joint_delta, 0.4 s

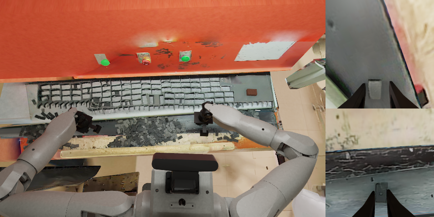R joints -64 -52 89 109 29 29 74, 476 -150 84, 0 2 -100, 0 100 2, 15. L joints 34 86 -62 -104 -11 -1 64, 426 507 77, 1 -1 -100, -94 35 -1, 30. Camera 45 56 1351, 38 1 -93, 3 -100 0

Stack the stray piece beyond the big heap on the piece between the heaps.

R501500501498503500503497 L498500499500499504494499
